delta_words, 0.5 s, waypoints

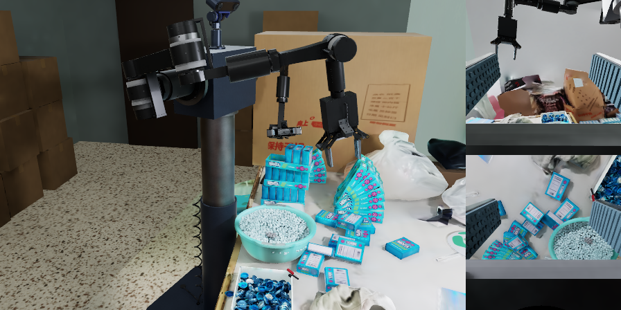R 333 420 1096, 20 98 7, -96 21 -20, 82. L 215 481 1612, -19 -30 -93, -98 13 15, 83. Base. Camera 884, 0 34 94, 100 0 0

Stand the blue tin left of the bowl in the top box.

R open 3 L right 41 down 43 away 19 tipaway 22 cw 10 tipright 14 open 1
